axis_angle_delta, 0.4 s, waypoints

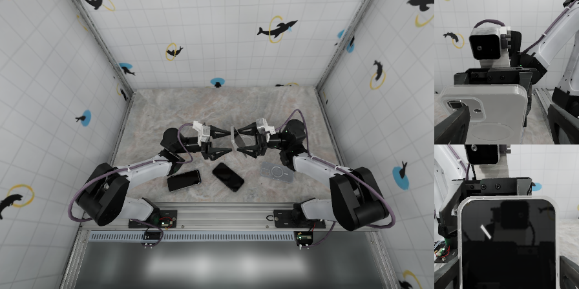R 239 -57 249, 0 100 2, 100 0 -2, 75. L 218 -15 278, 0 -99 12, -100 0 1, 66. Camera -120 2 852, 49 3 -87, 0 -100 -4

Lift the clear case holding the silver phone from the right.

right position: -0.4 -0.1 0.4; rotation: 0.32 -0.89 0.32 1.6; gripper: 3.4
left position: 0.4 -0.9 0.2; rotation: -0.88 0.47 0.03 1.1; gripper: 6.6
